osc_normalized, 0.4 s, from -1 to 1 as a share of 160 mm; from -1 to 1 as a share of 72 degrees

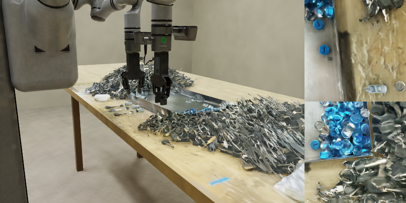R 266 -235 96, -1 -1 -100, -2 -100 1, 26. L 294 12 76, 1 -1 -100, -100 4 -1, 36. Camera -143 -946 298, 46 85 -25, 88 -47 0

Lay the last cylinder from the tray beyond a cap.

[0.000, 0.000, 0.000, 0.000, 0.000, 0.000, 0.20, -0.036, 0.520, 0.142, 0.002, 0.001, 0.002, -0.09]
